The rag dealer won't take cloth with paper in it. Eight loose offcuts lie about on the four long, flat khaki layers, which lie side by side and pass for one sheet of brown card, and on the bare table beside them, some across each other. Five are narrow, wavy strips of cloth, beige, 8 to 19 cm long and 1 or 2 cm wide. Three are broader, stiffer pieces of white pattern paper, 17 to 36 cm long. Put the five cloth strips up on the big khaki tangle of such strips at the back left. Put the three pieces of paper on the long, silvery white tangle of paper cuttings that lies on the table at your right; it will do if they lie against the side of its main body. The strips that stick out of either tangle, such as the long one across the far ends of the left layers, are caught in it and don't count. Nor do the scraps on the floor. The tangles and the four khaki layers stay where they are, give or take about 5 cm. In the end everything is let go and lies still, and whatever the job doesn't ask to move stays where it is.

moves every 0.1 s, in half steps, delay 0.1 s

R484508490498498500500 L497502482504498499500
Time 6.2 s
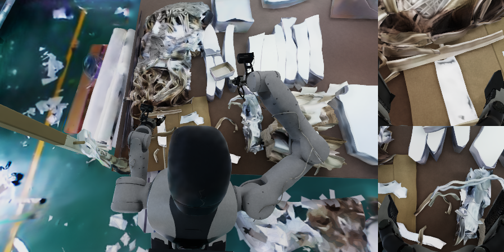C571 R561706383491582556599502514121e612679289 L443765360515558580598500481121e430761236

R471516478496496501500 L497504466508496499500
R457524470494496501494 L495508454510494499500
R453528466494494499494 L495508452510494499500
R448530463494492499492e496482499 L494510448510494499500
R446532461494494499500e494478499 L493510451510494499500
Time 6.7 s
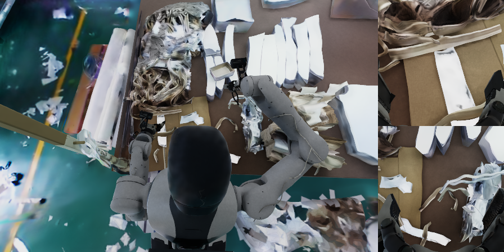C571 R553711377489584552599503517116e612679289 L443766352513550585599500485121e432758223

R450528463494494499494 L495512450508494499500
R446528461494492499500 L495510450508496501500
R446530463494494499494 L497508450510496499500
R444532462494494499495 L497510450510494499500
R444532462494492501493e485486510 L496512448508494499500
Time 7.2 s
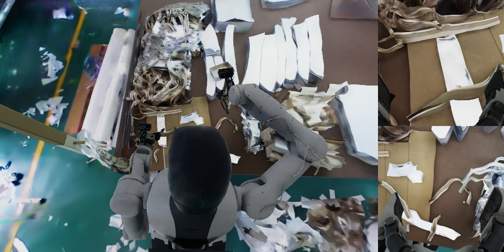C571 R540718367487587547598503520107e610677291 L441767340509541591599501489121e434749204

R444532460492492501495e483484511 L496512448508496499500
R450528463493494497494 L495510450508496499500
R446528463494494499500 L497510450508494499500
R444532460494492499494 L497508450510494499500
R444532460494492499495 L497510450510496499500
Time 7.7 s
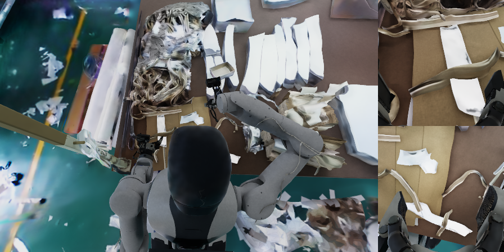C571 R527725358485590542597505525098e605676294 L440768328505532595600501494121e437737190

R444532460494492501493 L495514450506496499500
R444530460492494501495e473496520 L497514450506494499500
R446532459492494499494e469492521 L497512450504496499500
R446530461494492499500 L497514450
R446530459494492499494 L495510450500500500500
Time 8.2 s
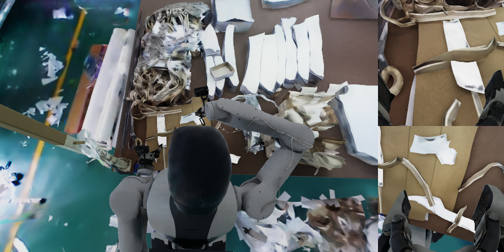C571 R514732349482592535595507530089e599675299 L439770317502525597600500498121e439725181

R446532459494494499495e457456510 L495508450
R450528465495494497493 L495510450502500500500
R450528463495492497500 L495510450
R448530463494492499494 L493512451
R448530463494494499500 L493508451500500500500
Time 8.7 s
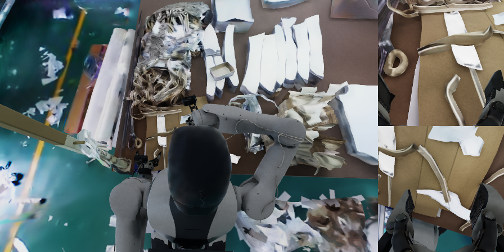C571 R500740339480594529593509534080e589670303 L438771305502523597600500498121e439714176

R448532461494494499494e447482512 L495508450
R450530461496494499495 L494510448500500500500
R450530463496494499493 L495508450
R448532461494494499500 L493508451500500500500
R446532459494492499494 L493508451
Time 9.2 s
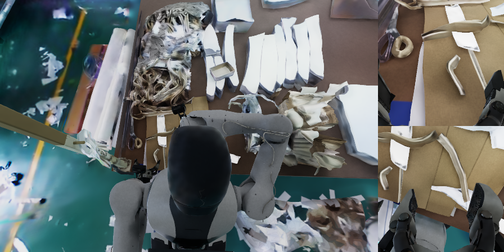C571 R487747330479595523592511538071e577668306 L436772293502521598600500498121e439704174

R448532461494492499500 L495510450500500500500
R448532459492494499494e440496507 L495508450502500500500
R446532459492494499495e438492503 L495508450
R448530463496494499493 L493508451
R448530463496494499500 L493506451500500502500
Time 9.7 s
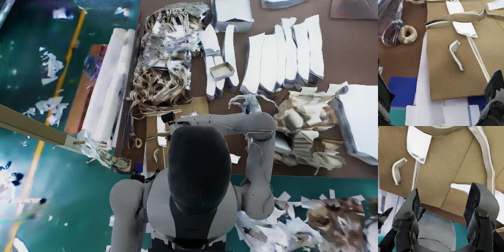C571 R474755320478596516590513542062e563669308 L435773281502519598600499498121e439697173

R445532457492494499494e437500497 L493506453e514484498
R445530457492494499500e432492492 L495508454502500500500e514488500
R450530465496492499494 L494506473
R448530463496492501495 L499506490
R448532459494494499493e433502486
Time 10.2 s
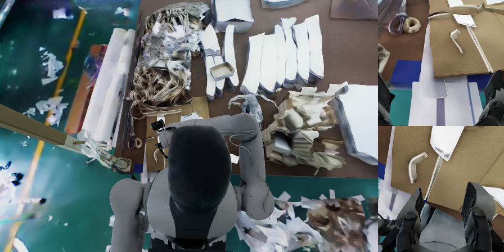C571 R461762311477597510587516546053e548670308 L434774272502517598600500498121e441694172

R445532457492494499495e430496480
R449532467496494499494
R452534465496494499500
R470524472 Le518500501
R476524477496496501500 Le520500501
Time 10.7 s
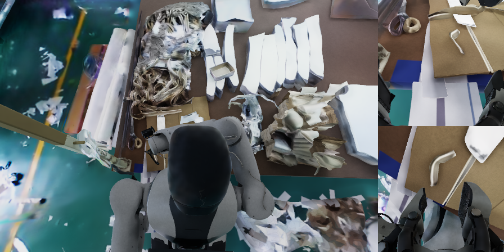C571 R449769302477597504585518549045e534673305 L434774272502517598600499498121e441694172

R475528481e468510489 L496500501
R477530479496496499500e466512487
R484520486
R489518494
R491520491498498500500
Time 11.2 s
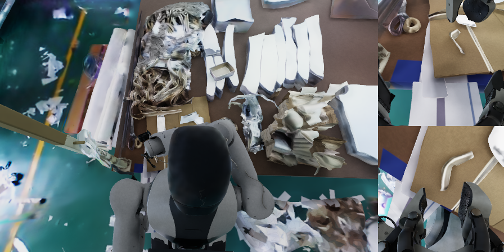C571 R444774298477597501584519550045e528676303 L434774272502517598600500498121e443694173

R493520493
R493516495
R493514495498498500500
R493512495
R495514495 Le512500500
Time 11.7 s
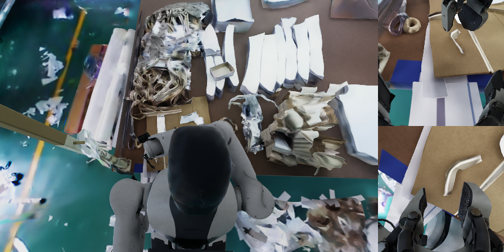C571 R442778297477597499584520551045e526679303 L434774272502517598600500498121e444694173

R495512495 Le512500500
R497508494
R497502496
hold
hold
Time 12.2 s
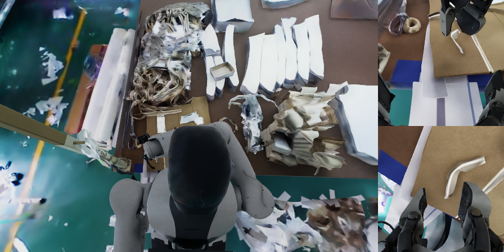C571 R442780296477597499583520551045e526681303 L434774272502517598600500498121e445694173

R503504495498498500500
R507506493
R509506495
R508508497
R506512497
R506512497
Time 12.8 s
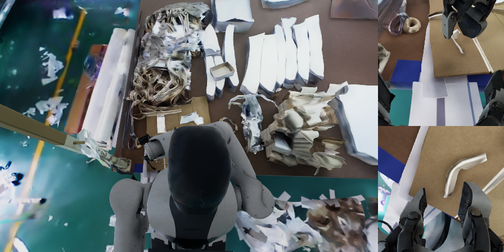C571 R443781295477597498583521552045e526682304 L434774272502517598600500498121e445694173

R504512497
R502512500e505520505
R502512500e505520505
R500512500
R500512500
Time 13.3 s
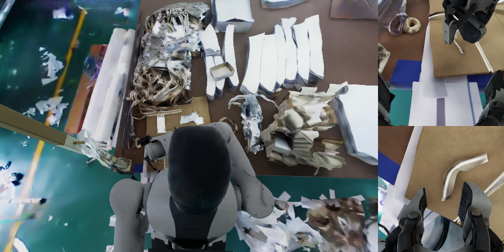C571 R443784295477597498583521552045e527685304 L434774272502517598600500498121e445694173

R500512502
R500512498
R500512500
R500514500
R500512500e503520504
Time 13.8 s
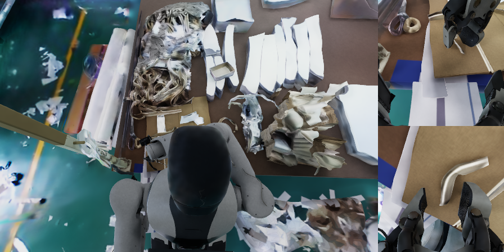C571 R443787295477597498583521552045e527687304 L434774272502517598600500498121e445694173

R500500500
R500500500
hold
hold
R500502500502500500460
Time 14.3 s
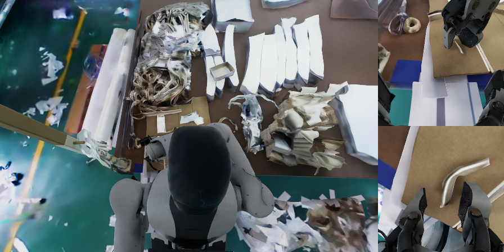C571 R443787295477597498583521552045e527689305 L434774272502517598600500498121e445694173

R500504500502500500460
R502504498500498500469
R502502500500498500486
R502502500500500500486
R500500500500500500487
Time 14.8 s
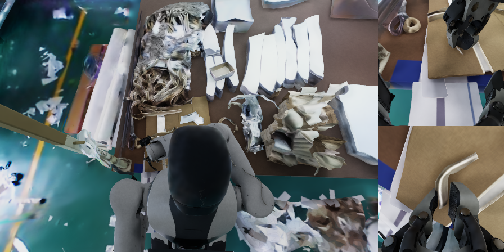C571 R443788295477597498583521552015e527689305 L434774272502517598600500498121e445694173

R502490502
R505480503
R505454509
R508436513
R508424515
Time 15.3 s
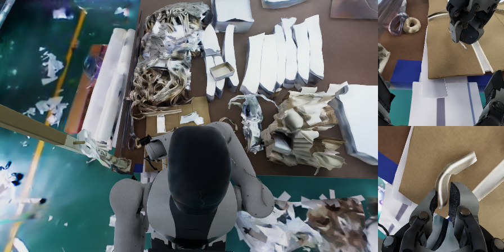C571 R444782295478597498583520553015e529685305 L434774272502517598600500498121e445694173

R511420517
R504448512
R499480508
hold
hold
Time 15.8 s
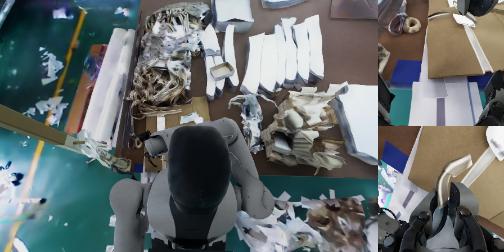C571 R446771297477597498583520552015e533677305 L434774272502517598600500498121e445694173

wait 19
R505480521504500501490
R508462541510502503490
R512442569517502506490
R516432579519502505490
R515436577517504504490e524440484
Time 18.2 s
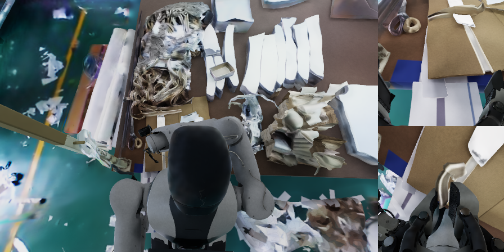C571 R448762306475597505583518553015e536672305 L434774272502517598600500498121e445694173

R512448565515502504490e518448483
R515460564515502504490
R516464568513502504490
R516472568512502502490
R514478571512502502490
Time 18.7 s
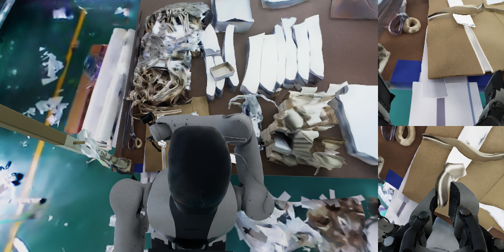C571 R451751322472594517583515554015e542662303 L434774272502517598600500498121e445694173

R516486570512502502490
R517492574513504504490
R517496574513504504490
R517500572512502502490
R516502570512502502490
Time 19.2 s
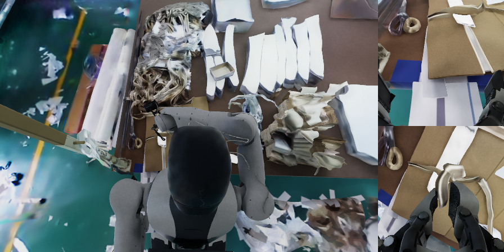C571 R454748340469591527583512554015e545661303 L434774272502517598600500498121e445694173

R518502570511502504490
R519502572511502504490
R519502574512504502490
R517502572512502502490e512528514
R516502570510502503490e512530516
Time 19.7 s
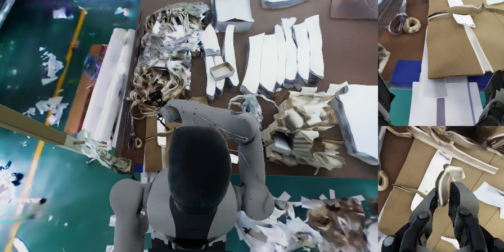C571 R458748357467587537583508555015e547664305 L434774272502517598600500498121e445694173

R516504566509504505490
R516504568511502504490
R516504570513502504490
R519504572512502502490
R516504570510502503490
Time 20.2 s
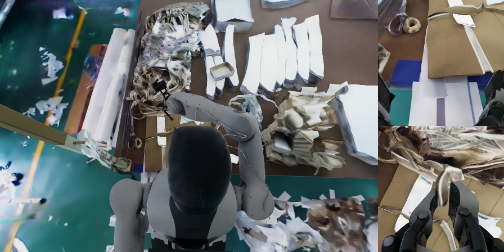C571 R462747375464581546584506554015e548669308 L434774272502517598600500498121e445694173

R516504568510502503490
R514504567512502502490e500536512
R514504569512502502490e500540512
R512510567509502505490
R512512567511502504490
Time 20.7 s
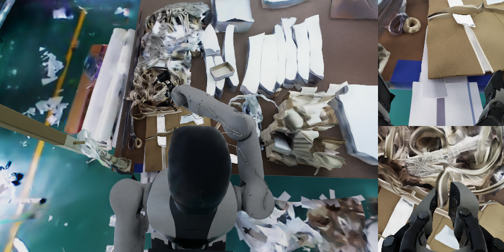C571 R466747392463575555584503554015e548677310 L434774272502517598600500498121e445694173

R505510538506502501490
R498518529504502501490
R492522531506500501490
R494528531506500501490
R495520519
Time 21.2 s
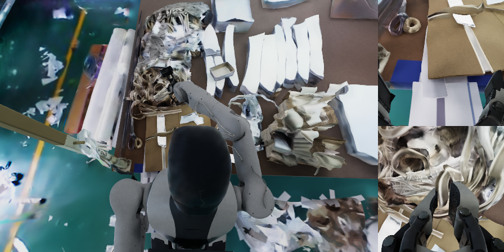C571 R467750403462571560585502553015e544684311 L434774272502517598600500498121e445694173

R494518513504500499490
R492516511506500499490
R489518508
R491516507e492528499
R493514507502500500490e494528501
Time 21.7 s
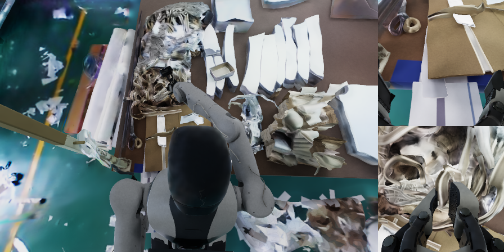C571 R466753407462569562585499552015e540690310 L434774272502517598600500498121e445694173

R490514503
R492514503502500502490
R493512505
R496508503502500500522
R496504499500500500522
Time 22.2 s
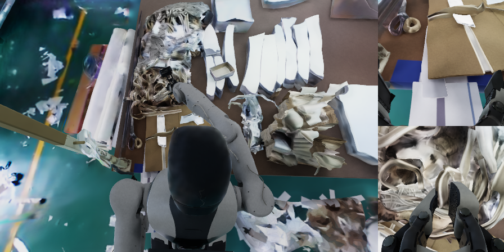C571 R465756409461567563585500552015e538694310 L434774272502517598600500498121e445694173

R498504498500498500518
R498502498
hold
hold
hold
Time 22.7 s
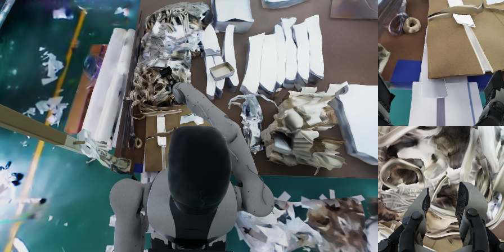C571 R464756408461567563585500553036e539694310 L434774272502517598600500498121e445694173

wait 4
R494482485499492496500
R490464471497482492500
R486452460497476492500
R485452456499476492500
R480472444499476490500
R477486441497476490500
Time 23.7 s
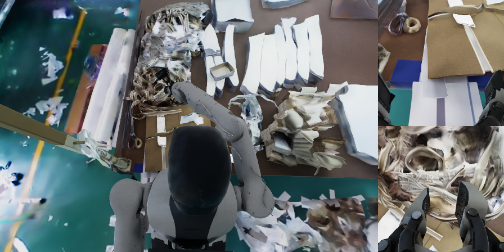C571 R461749399456571554575496566036e543686311 L434774272502517598600500498121e445694173

R477506437495474491500
R479514440497476490500e517496504
R481522440497476490500e513502504
R477524437495476493500
R479524438495474491500
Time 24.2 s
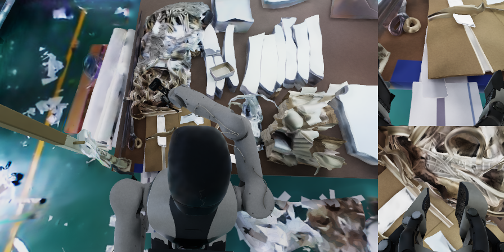C571 R455752383451577542558493581036e546682311 L434774272502517598600500498121e445694173

R479522440497474490500
R477522441497476490505
R477524437497474490505
R477524437497474490505e494510501
R479524436497476490500e492512501
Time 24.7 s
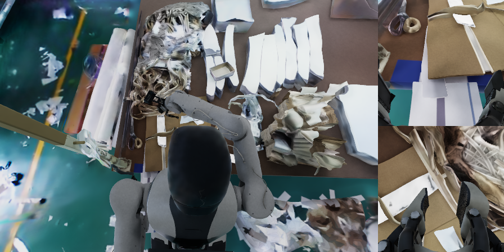C571 R450758369450582528538491592040e544681310 L434774272502517598600500498121e445694173

R474524433495476493500
R474524435495474491500
R476526435494474489500
R477526439497474490500
R477526439497474490500e481522497
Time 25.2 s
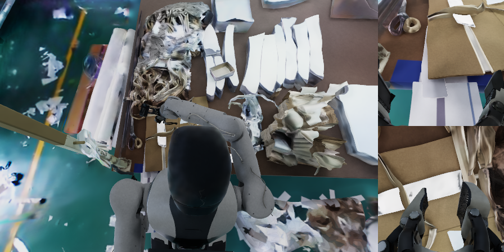C571 R445764353453587514516493599042e540684310 L434774272502517598600500498121e445694173

R477526439497476490500e479528497
R472526435495476493505
R475528437495476491505
R484518462497484494500
R488520471499486496500
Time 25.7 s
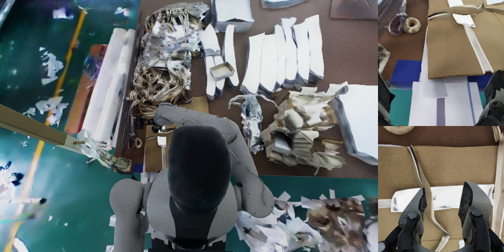C571 R440771339458591501494496600046e535688308 L434774272502517598600500498121e445694173

R490524473499486494500e488532498
R489526467497486494500e485538496
R488516471494492499500
R491516483498492498500
R494516489499492496500
